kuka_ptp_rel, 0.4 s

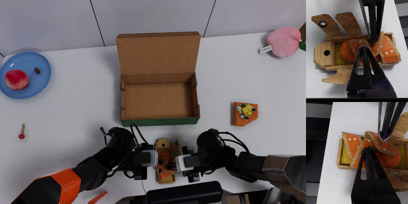R joints 51 96 -26 -30 32 -29, 142 -12 50, -3 83 -56, 100 5 2, 0. L joints -47 97 -33 -20 -38 37, 160 15 60, -8 -82 -57, -99 11 -1, 0. Camera 74 50 870, 34 -4 -94, -11 -99 0

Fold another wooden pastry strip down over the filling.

L: PTP_REL {A1 -0.23, A2 1.87, A3 1.95, A4 -3.95, A5 0.09, A6 -0.23}
